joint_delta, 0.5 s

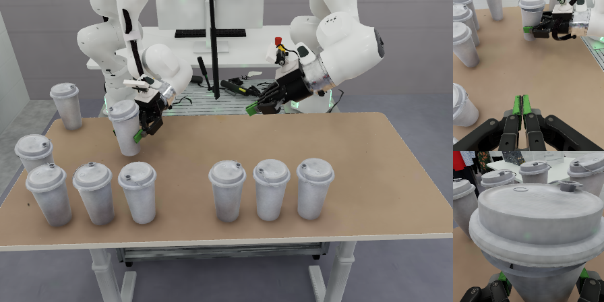R joints 39 2 -3 -149 -103 114 153, 510 -290 89, 83 -49 -26, -51 -86 0, 68. L joints -23 21 14 -94 -63 102 112, 606 74 224, -15 -81 -57, -98 18 0, 0. Camera 1487 -26 729, -81 3 -58, 4 100 0

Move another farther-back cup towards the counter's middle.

R520549524570380568503461 L500500500500500500500501
